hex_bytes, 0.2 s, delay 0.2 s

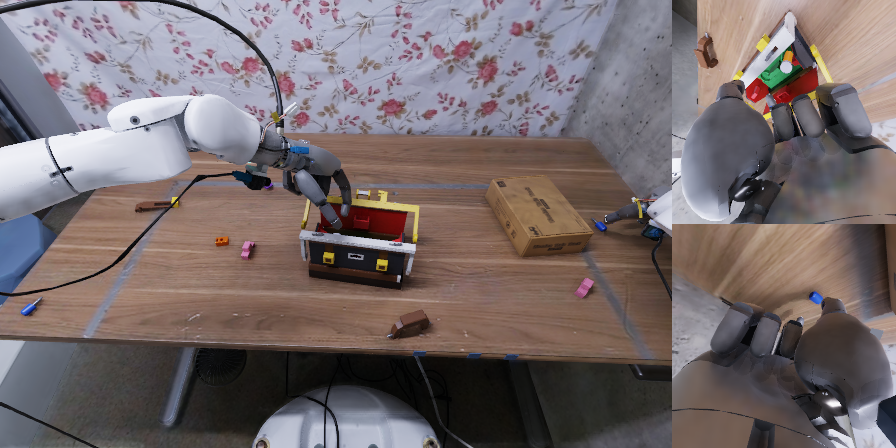R 640 567 542, -10 94 33, -97 -1 -25, 38, tips -43 -137 237, -41 -185 237, -13 -138 139, 5 -143 129, 24 -149 124. L -1 444 435, 27 88 -38, 23 33 92, 39, tips -59 143 226, -57 191 226, -25 148 130, -6 153 123, 13 163 111. Camera 617, -1 73 69, 100 1 0

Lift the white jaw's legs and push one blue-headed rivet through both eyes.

7FA8108C78078028198FD8008008008008008008008008008008008008008008008117F68A37F98098118DF800800800800800800800800800800800800800800800
